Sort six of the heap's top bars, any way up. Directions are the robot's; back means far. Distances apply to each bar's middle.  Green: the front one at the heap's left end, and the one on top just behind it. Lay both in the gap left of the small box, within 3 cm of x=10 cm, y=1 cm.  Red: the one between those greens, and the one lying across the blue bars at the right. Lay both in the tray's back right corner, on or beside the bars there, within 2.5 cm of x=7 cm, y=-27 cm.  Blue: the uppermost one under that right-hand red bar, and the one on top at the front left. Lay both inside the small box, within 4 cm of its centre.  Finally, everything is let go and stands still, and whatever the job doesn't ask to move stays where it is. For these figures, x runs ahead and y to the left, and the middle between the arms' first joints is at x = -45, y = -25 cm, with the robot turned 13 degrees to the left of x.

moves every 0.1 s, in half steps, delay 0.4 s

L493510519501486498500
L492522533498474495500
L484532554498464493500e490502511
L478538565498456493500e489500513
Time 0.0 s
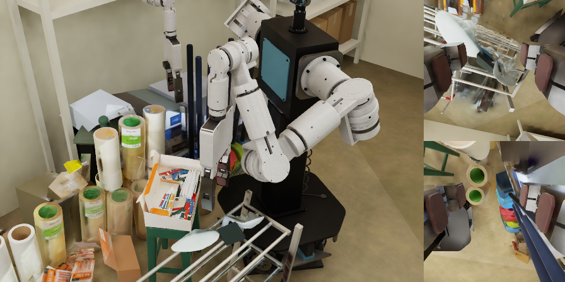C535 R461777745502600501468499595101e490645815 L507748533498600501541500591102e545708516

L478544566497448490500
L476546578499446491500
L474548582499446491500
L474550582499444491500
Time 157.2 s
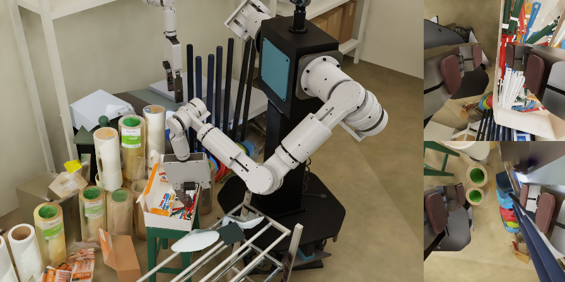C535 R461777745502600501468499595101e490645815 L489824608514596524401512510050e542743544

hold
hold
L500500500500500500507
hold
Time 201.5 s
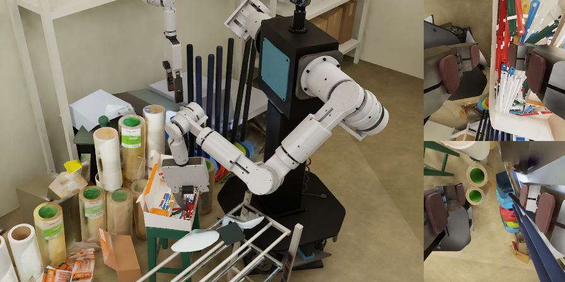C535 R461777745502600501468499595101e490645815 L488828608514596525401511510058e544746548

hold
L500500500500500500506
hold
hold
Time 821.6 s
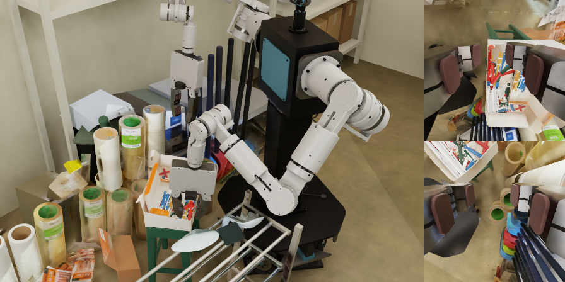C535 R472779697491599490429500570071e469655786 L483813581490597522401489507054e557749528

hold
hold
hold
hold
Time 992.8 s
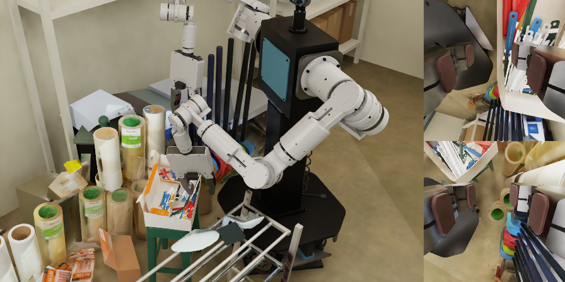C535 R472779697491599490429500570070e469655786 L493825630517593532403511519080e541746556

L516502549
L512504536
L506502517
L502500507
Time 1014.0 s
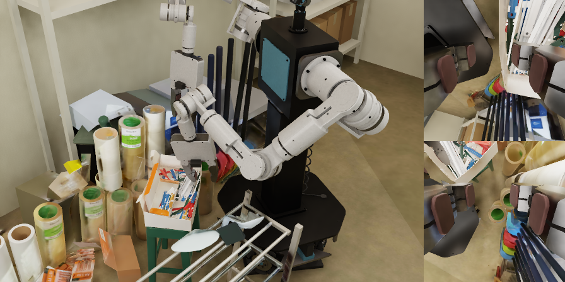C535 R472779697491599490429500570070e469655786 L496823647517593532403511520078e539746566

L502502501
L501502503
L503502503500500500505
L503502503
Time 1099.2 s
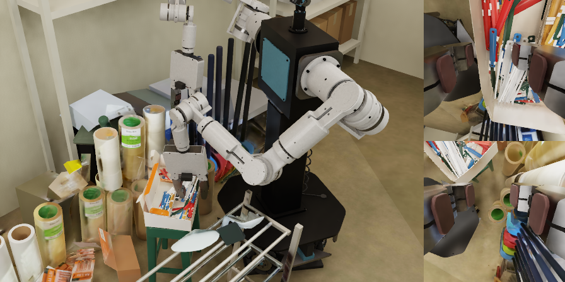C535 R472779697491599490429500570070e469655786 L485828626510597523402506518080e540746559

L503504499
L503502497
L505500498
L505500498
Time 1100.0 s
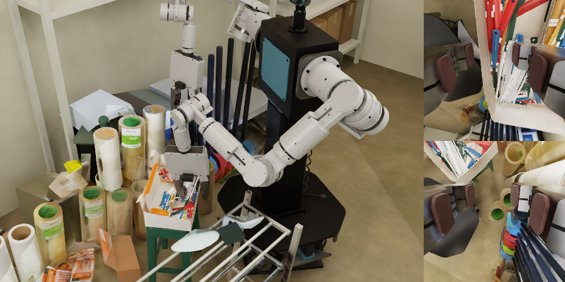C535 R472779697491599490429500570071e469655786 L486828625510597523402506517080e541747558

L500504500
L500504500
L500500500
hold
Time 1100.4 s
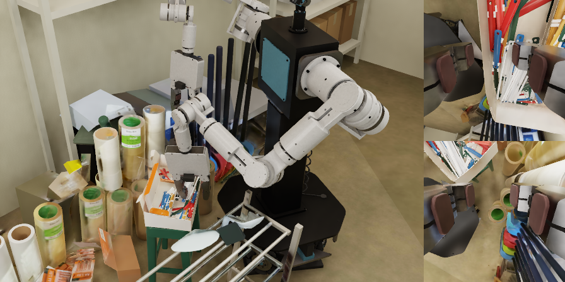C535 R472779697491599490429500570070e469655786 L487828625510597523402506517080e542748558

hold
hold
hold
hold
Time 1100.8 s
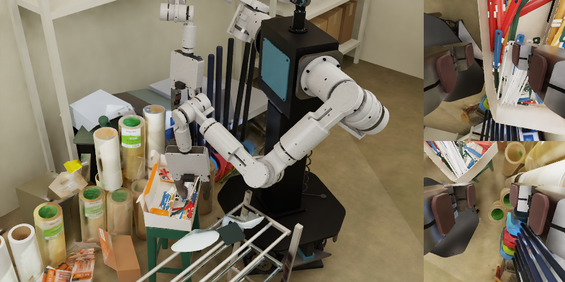C535 R472779697491599490429500570070e469655786 L487828625510597523402506517080e542748558

hold
hold
hold
hold
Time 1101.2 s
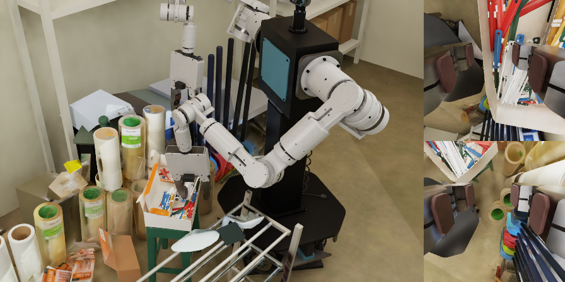C535 R472779697491599490429500570071e469655786 L487828625510597523402506517080e542748558

hold
hold
hold
hold
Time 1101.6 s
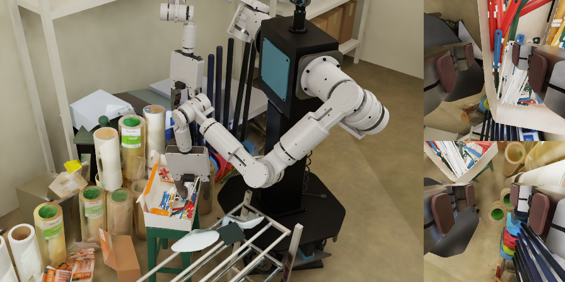C535 R472779697491599490429500570070e469655786 L487828625510597523402506517080e542748558

hold
hold
hold
hold
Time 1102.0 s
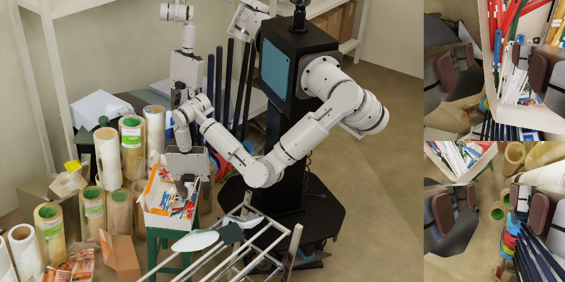C535 R472779697491599490429500570070e469655786 L487828625510597523402506517080e542748558

hold
hold
hold
hold
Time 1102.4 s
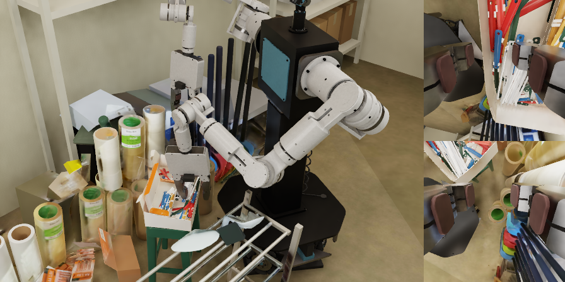C535 R472779697491599490429500570072e469655786 L487828625510597523402506517080e542748558

hold
hold
hold
hold
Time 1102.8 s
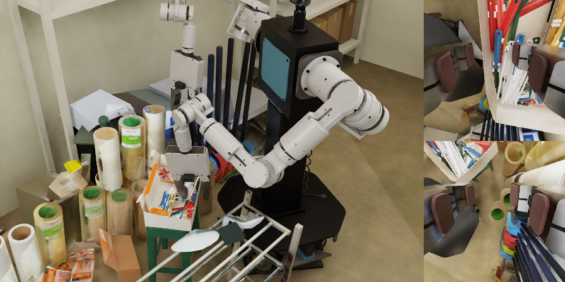C535 R472779697491599490429500570070e469655786 L487828625510597523402506517080e542748558

hold
hold
hold
hold
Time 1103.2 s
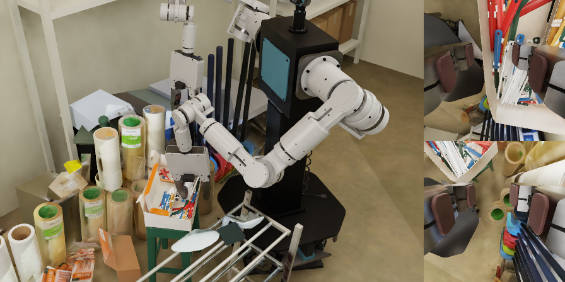C535 R472779697491599490429500570070e469655786 L487828625510597523402506517080e542748558

hold
hold
hold
hold
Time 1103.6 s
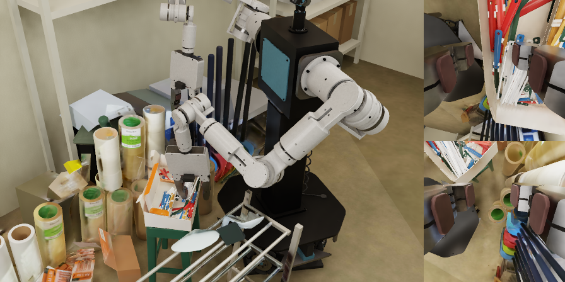C535 R472779697491599490429500570071e469655786 L487828625510597523402506517080e542748558

hold
hold
hold
hold
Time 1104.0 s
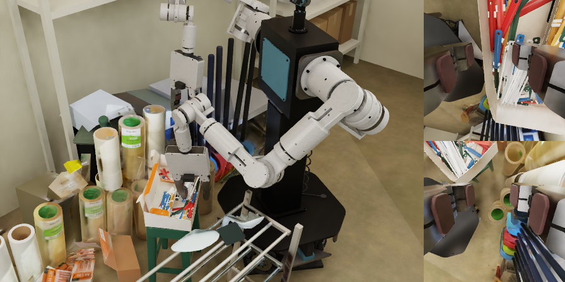C535 R472779697491599490429500570070e469655786 L487828625510597523402506517080e542748558

hold
hold
hold
hold
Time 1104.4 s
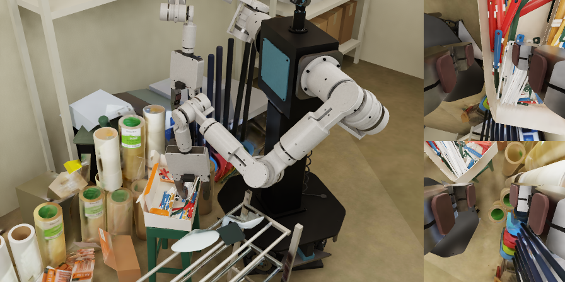C535 R472779697491599490429500570070e469655786 L487828625510597523402506517080e542748558

hold
hold
hold
hold
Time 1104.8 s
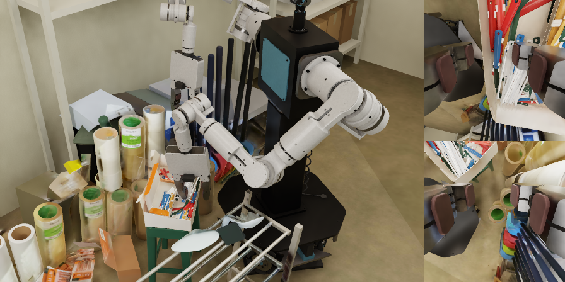C535 R472779697491599490429500570071e469655786 L487828625510597523402506517080e542748558

hold
hold
hold
hold
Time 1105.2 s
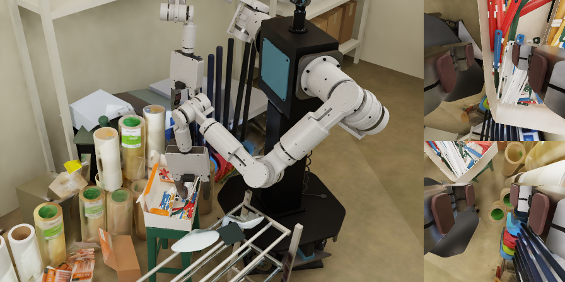C535 R472779697491599490429500570070e469655786 L487828625510597523402506517080e542748558

hold
hold
hold
hold
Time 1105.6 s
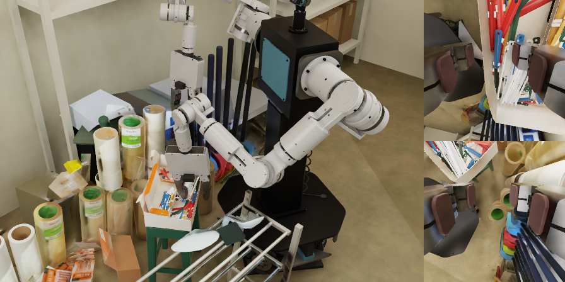C535 R472779697491599490429500570070e469655786 L487828625510597523402506517080e542748558

hold
hold
hold
hold
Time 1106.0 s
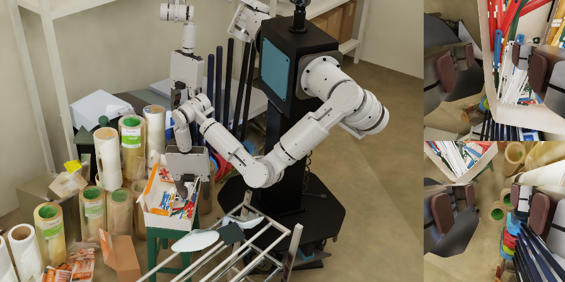C535 R472779697491599490429500570071e469655786 L487828625510597523402506517080e542748558

hold
hold
L500474500
L500448500497500501500
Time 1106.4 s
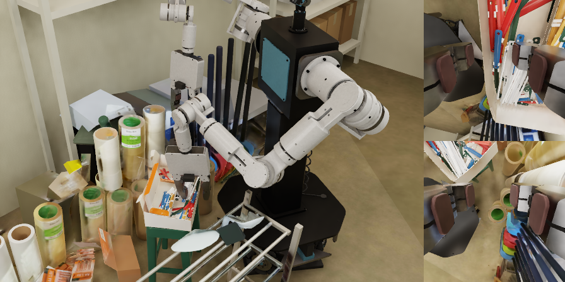C535 R472779697491599490429500570070e469655786 L487828625510597523402506517080e542748558

L496422501494498504500
L497406501492498505500
L486398493486500508500
L476396485482502508500
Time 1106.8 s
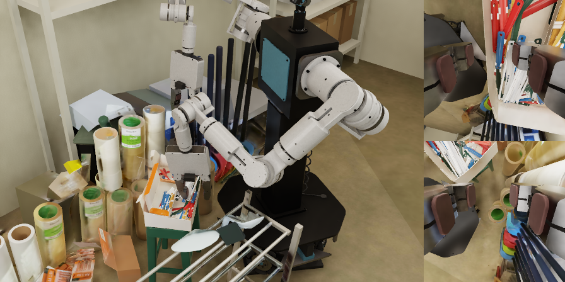C535 R472779697491599490429500570070e469655786 L488826624511597522402507517080e541746558

L468398478479500510500
L464400472478500509500
L465414474480500508500e467410526
L470426478483500506500e475420523
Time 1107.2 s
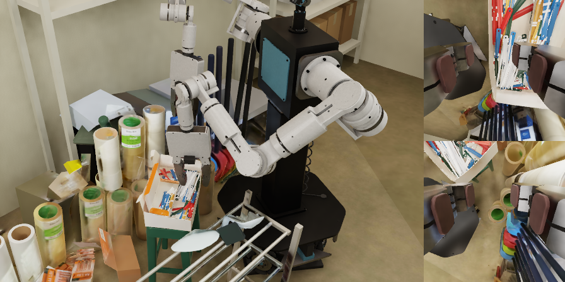C535 R472779697491599490429500570071e469655786 L486806623506599514401504516080e535737562

L477446481485500505500
L483460487490500505500
L491480495
L498494499
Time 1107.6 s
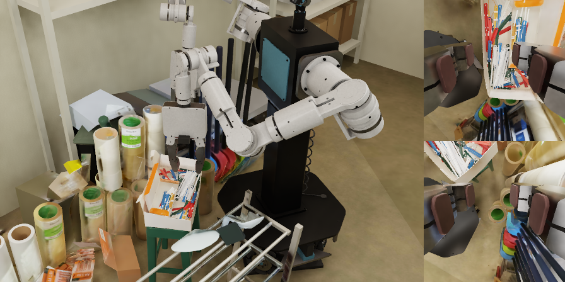C535 R472779697491599490429500570070e469655786 L480787618501600500401501515080e527720568

hold
hold
hold
hold
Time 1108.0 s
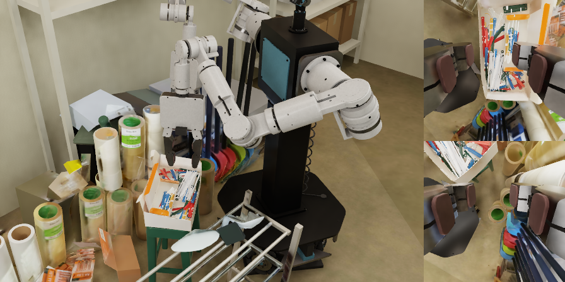C535 R472779697491599490429500570070e469655786 L477780616498600494401499515080e526712571

hold
hold
hold
hold
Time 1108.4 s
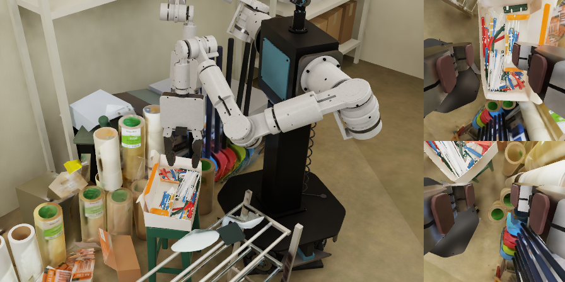C535 R472779697491599490429500570071e469655786 L477780616498600494401499515080e526712571

hold
hold
hold
hold
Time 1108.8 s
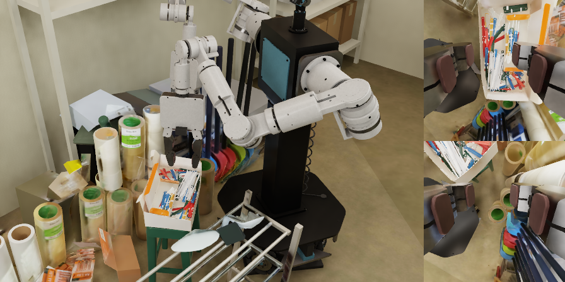C535 R472779697491599490429500570070e469655786 L477780616498600494401499515080e526712571

hold
hold
hold
hold
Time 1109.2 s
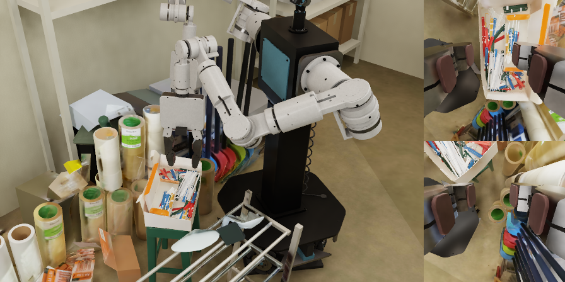C535 R472779697491599490429500570070e469655786 L477780616498600493401499515080e526712571

hold
hold
hold
hold
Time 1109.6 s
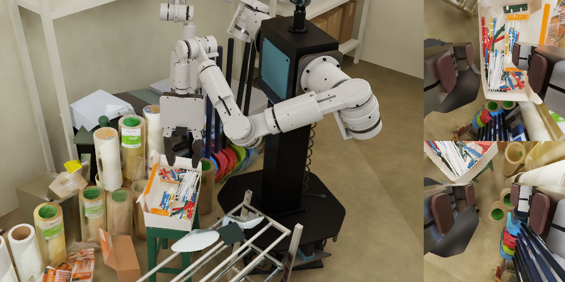C535 R472779697491599490429500570071e469655786 L477780616498600494401499515080e526712571

hold
hold
hold
hold
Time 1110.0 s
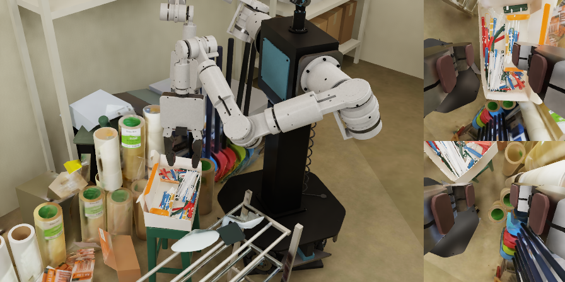C535 R472779697491599490429500570070e469655786 L477780616498600494401499515080e526712571

hold
hold
hold
hold
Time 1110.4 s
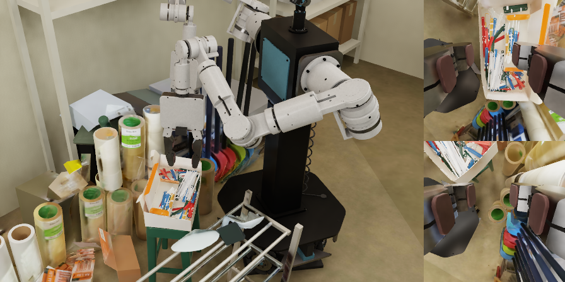C535 R472779697491599490429500570070e469655786 L477780616498600494401499515080e526712571

hold
hold
hold
hold
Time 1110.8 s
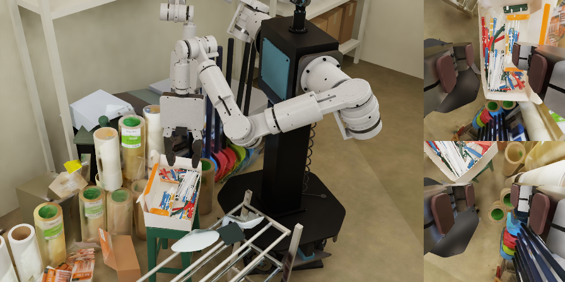C535 R472779697491599490429500570071e469655786 L477780616498600493401499515080e526712571

hold
hold
hold
hold
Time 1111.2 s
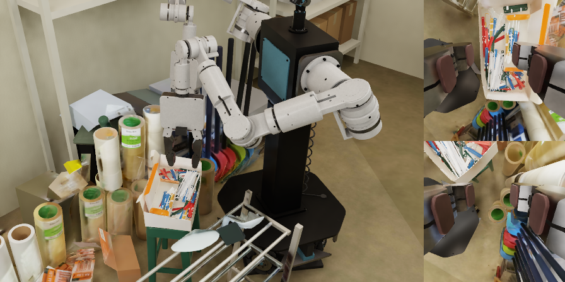C535 R472779697491599490429500570070e469655786 L477780616498600493401499515080e526712571

hold
hold
hold
hold
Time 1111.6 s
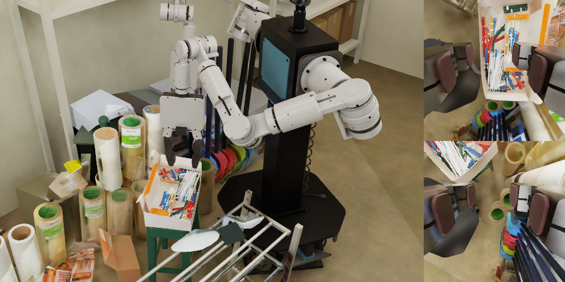C535 R472779697491599490429500570070e469655786 L477780616498600493401499515080e526712571

hold
hold
hold
hold
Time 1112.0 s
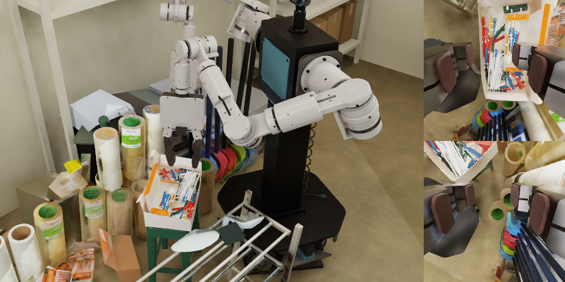C535 R472779697491599490429500570071e469655786 L477780616498600493401499515080e526712571

hold
hold
hold
hold
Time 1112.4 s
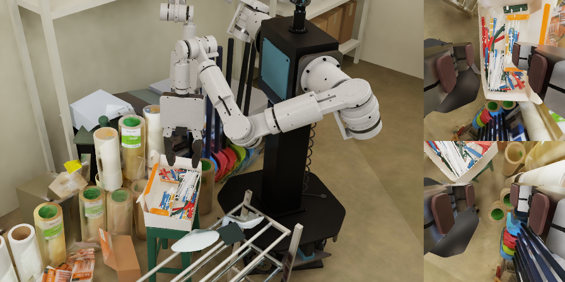C535 R472779697491599490429500570071e469655786 L477780616498600493401499515080e526712571

done
